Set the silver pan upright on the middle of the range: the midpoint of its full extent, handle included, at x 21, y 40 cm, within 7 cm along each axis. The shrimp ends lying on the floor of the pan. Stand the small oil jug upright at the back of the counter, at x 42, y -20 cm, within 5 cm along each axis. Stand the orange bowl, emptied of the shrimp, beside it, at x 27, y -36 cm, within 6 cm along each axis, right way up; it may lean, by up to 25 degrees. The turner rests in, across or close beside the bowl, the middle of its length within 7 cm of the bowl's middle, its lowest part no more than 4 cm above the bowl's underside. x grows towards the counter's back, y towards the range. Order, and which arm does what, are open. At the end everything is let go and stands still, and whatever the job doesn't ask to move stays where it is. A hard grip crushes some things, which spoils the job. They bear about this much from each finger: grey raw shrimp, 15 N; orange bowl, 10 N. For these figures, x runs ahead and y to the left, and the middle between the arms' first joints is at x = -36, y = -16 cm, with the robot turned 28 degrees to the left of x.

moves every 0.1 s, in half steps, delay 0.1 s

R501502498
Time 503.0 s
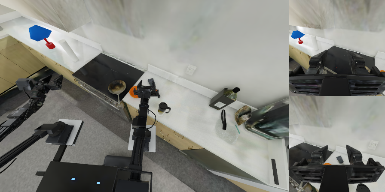C560 R509623351512502599599497488066 L354622365500501600600499500066

R503502499
R507502497
R509504496
R517506492
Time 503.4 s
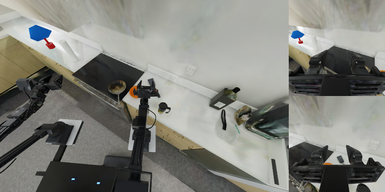C560 R509624351511503599599497489066 L354622365500501600600499500066

R522508490500504500500
R526512488498504499500
R527514486
R533520480495502497500
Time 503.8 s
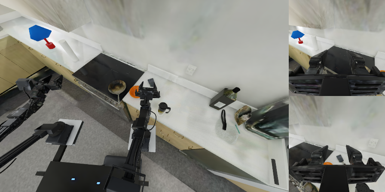C560 R513626349512503599599499488066 L354622365500501600600499500066

R540526477495502497500
R550536472493502496500
R555542468492502498500
R564552462490504501500
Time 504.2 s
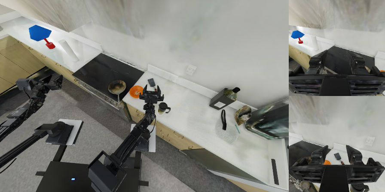C560 R521631345513506599599497487066 L354622365500501600600499500066

R567554459491502504500
R580564450491504506500
R588570444490504508500
R593578440492504509500
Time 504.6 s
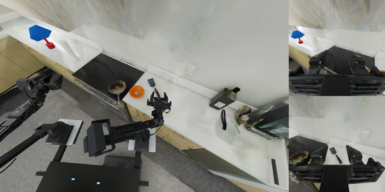C560 R534643336515514598599497485066 L354622365500501600600499500066

R595580441493504507500
R593590444493504507500
R588600448491506506500
R577612456491506506487
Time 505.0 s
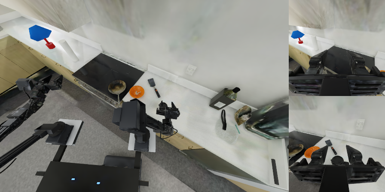C560 R549660327515521597599501484066 L354622365500501600600499500066

R566620461491506504487
R552630469491506504479
R542636474489508503486
R527624483491508504492
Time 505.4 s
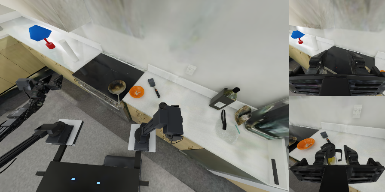C560 R558684322516527595599503483041 L354622365500501600600499500066

R516610489491506504500
R509586494493506503487
R504570498494504501487
R502548501496504500492
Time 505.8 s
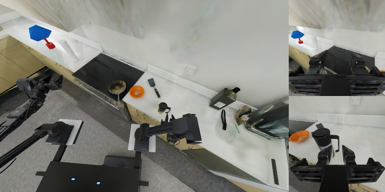C560 R559702321518532593598504480029 L354622365500501600600499500066

R502532501
R502512501
hold
R503496499
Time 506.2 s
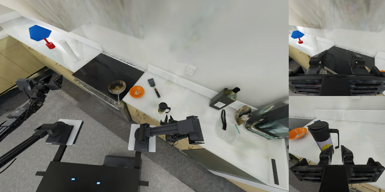C560 R559706321519533593598505479028 L354622365500501600600499500066

R503494499
R503494499
R503494499
R503494499
R503494499
R502494501
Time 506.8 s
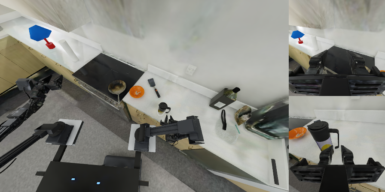C560 R559706321519533593598504479028 L354622365500501600600499500066

hold
hold
hold
hold
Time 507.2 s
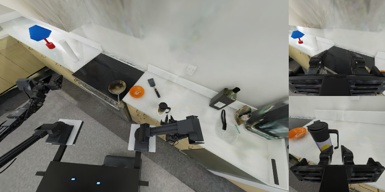C560 R560706321519533593598503479028 L354622365500501600600499500066

R506502520499502502500
R516502543499504502500
R518508565
R522512572500504500500
R520512552
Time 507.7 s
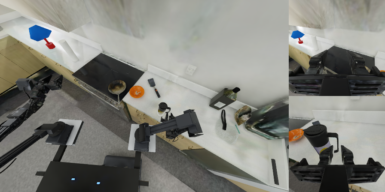C560 R562706330521533592597503477028 L354622365500501600600499500066

R514514534
R512514522
R510512513501502503472
R505510508501500503472
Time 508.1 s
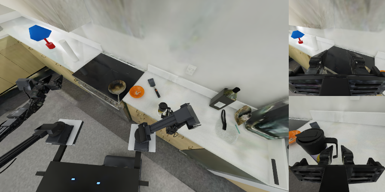C560 R564707335522533592597503476015 L354622365500501600600499500066

R504508500501500503485
R504506500499500502495
R504506500499502502495
R506506499499502502495
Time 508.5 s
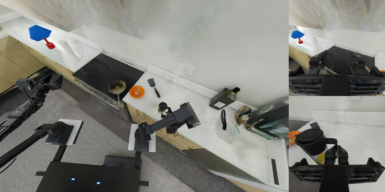C560 R564707336521533592597503476005 L354622365500501600600499500066

R503502499
R501496498
R501482498
R501468498
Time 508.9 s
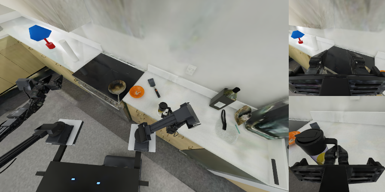C560 R564707336521534592597504476005 L354622365500501600600499500066

R500448500
R497434501
R496450502
R496472500
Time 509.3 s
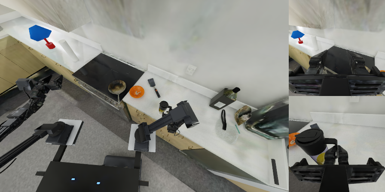C560 R565700336522534591597503476005 L354622365500501600600499500066

R497486498
R496486500
R498488499
R498488499
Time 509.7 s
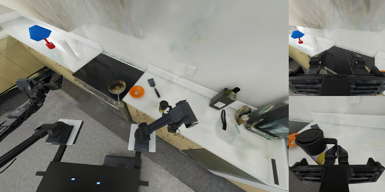C560 R564700336521535591597503476005 L354622365500501600600499500066

R498490499
R500492500
R501496498
hold
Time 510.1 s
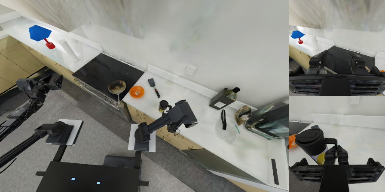C560 R564699336521534592597504476005 L354622365500501600600499500066

hold
hold
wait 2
R505496526
R507492554
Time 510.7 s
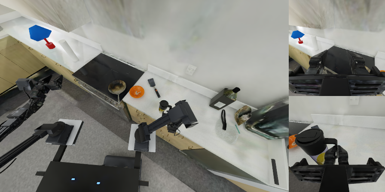C560 R565698336523533591597504474005 L354622365500501600600499500066

R506490579
R506488590499494497495
R514486591500496496495
R516488566
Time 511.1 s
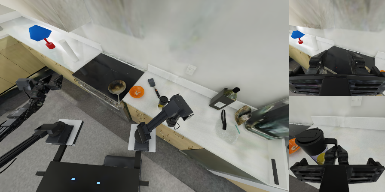C560 R565697349521534592597506476005 L354622365500501600600499500066

R516488566
R518486577
R517484590
R511484575500496496495
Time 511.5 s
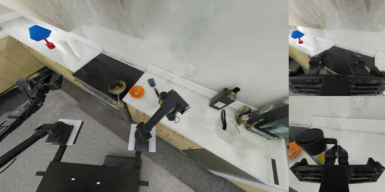C560 R566696360521535591597505476005 L354622365500501600600499500066

R512486573
R519482580503500495495
R518482593503500495495
R508486578
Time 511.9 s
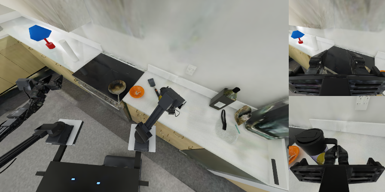C560 R568694372521534592597504477005 L354622365500501600600499500066

R507492577
R509498581
R512496594
R505496576
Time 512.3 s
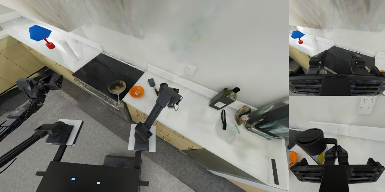C560 R568694384520535592597504477005 L354622365500501600600499500066

R503494579
R506496586
R509492597
R504490578
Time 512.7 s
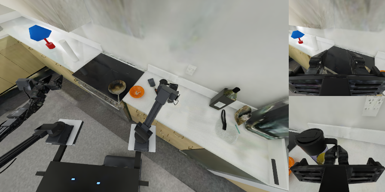C560 R569695395520535591597504477005 L354622365500501600600499500066

R500492580
R503494586504498498495
R506490600
R500488580
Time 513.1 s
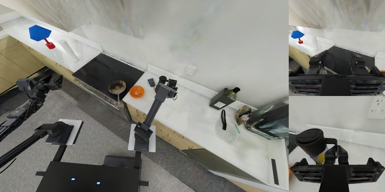C560 R569696407520536591597504478005 L354622365500501600600499500066

R499488582
R498488591
R501486602
R496482582
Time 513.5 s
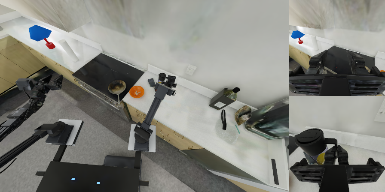C560 R569698419520536591597503478005 L354622365500501600600499500066

R495480584506498499495
R500480592
R499478600507500497495
R495476581507498497495
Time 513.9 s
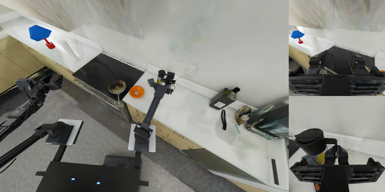C560 R569699430519537591597504478005 L354622365500501600600499500066

R492492566507498497495
R493502557507498497495
R496506549507500497495
R496502545507500497495
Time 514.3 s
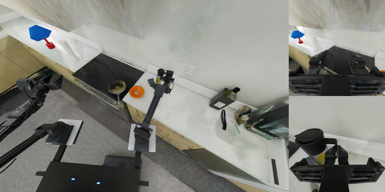C560 R568705437519537591598504478005 L354622365500501600600499500066

R495488542508500495495
R494484536508498495495
R496482530508498495495
R494488525507500497495
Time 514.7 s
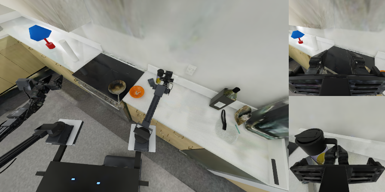C560 R568707440519536591598504478005 L354622365500501600600499500066

R494492522507500497495
R492492521
R490496520
R490502520
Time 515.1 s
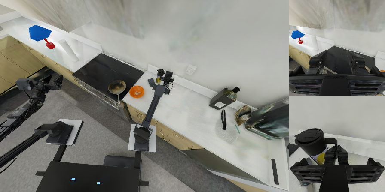C560 R569707440520534592597505477005 L354622365500501600600499500066

R490504517
R491500515
R490502513
R488502512498498496523
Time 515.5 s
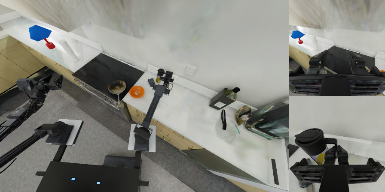C560 R569708441520533592597505477005 L354622365500501600600499500066

R490500513498498496523
R490500513498498496517
R493492512
R496492507
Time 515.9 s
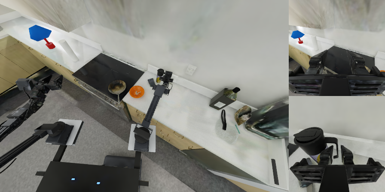C560 R567708442519534592597504478027 L354622365500501600600499500066

R500494504
R501494503
R502496501
hold
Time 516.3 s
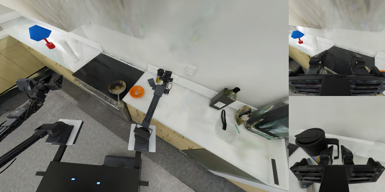C560 R567708442519534592598503478027 L354622365500501600600499500066

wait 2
R496490479
R491482457
R473472422496502502500
R458460401492504505500
R422478405474506515500
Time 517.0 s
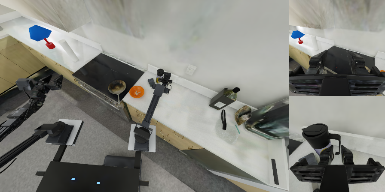C560 R562706432519537591598503478027 L354622365500501600600499500066

R391500421459508524500
R359518435449506525500
R346526438447504526500
R349528436446506523500
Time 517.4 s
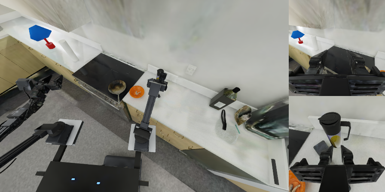C560 R542708420516562577596510472027 L354622365500501600600499500066

R358528434447506521500
R361530431447506517520
R363530430448504512520
R363528430449502506512
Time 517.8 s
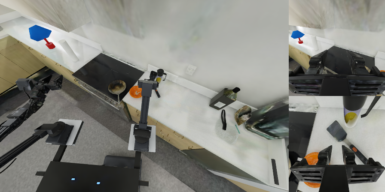C560 R517713409510584553593511465045 L354622365500501600600499500066

R363524430449502506500
R376518442455502505500
R388514452460502504500
R415518459467502503500
